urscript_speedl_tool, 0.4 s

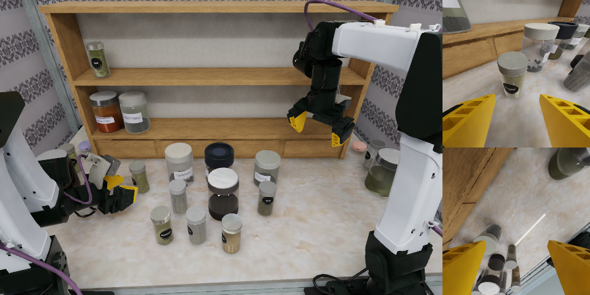R 245 343 559, 12 99 8, 67 -2 -74, 93. L -258 475 512, 59 35 73, 78 -1 -63, 65. Camera 530, 0 57 82, 100 0 0

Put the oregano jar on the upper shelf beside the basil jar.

speedl(in_tool([0.000, 0.000, 0.000, 0.00, 0.00, 0.00]), a=5) # right
rq_move(0) # right
speedl(in_tool([0.051, -0.054, 0.055, 0.18, 0.28, 0.14]), a=5) # left
rq_move(75) # left
